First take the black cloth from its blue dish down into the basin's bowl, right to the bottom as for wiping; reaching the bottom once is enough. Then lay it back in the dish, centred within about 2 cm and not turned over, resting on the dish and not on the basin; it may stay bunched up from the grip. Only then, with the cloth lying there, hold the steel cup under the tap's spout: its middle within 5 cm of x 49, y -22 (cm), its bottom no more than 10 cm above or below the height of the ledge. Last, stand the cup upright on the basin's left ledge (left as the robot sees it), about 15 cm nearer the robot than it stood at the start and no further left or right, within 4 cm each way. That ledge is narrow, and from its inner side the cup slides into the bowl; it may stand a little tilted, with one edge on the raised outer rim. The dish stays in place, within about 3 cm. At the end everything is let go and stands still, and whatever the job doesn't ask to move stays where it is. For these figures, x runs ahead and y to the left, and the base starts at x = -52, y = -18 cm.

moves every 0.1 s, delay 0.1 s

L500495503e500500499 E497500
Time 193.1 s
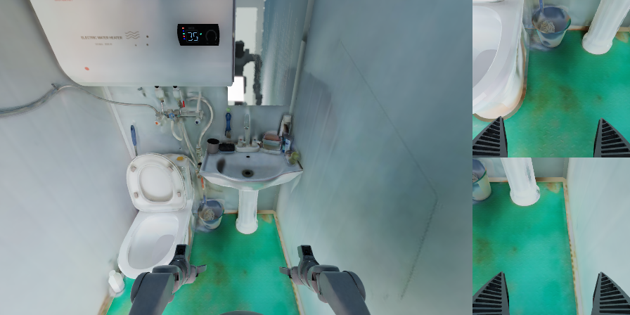C533 R568714344502587549600500497119e554607228 L451712348501586551600499499119e440607228 E500533

L499483510503500500500e499499498
L499464521507501499500e497499495
L499448527510502499500e495498493
L499433530512502499500e494498492
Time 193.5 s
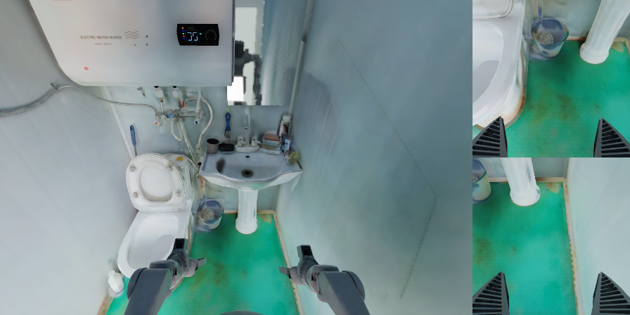C533 R568714344502587549600500497119e554607228 L451698355503581559600498498119e439607227 E500533

L501421529513502499500e493498491
L503412527514503499500e493497491
L505406522515504499500e493497490
L508404515515504500500e492497490
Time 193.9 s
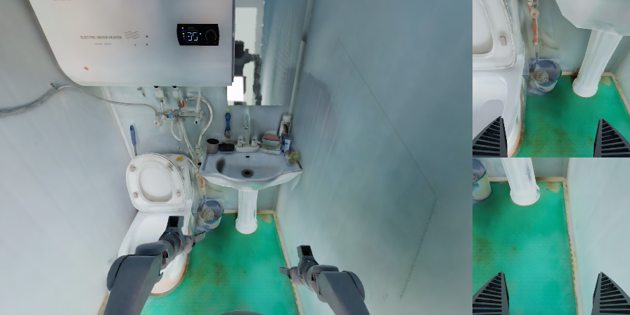C533 R568714344502587548600500497119e554607228 L452658368507566575600498493119e436606223 E500533

L511406507515505500500e492496490
L513411501514505500500e493496490
L512421495512505500500e494497492
L512434492510505500500e495497493
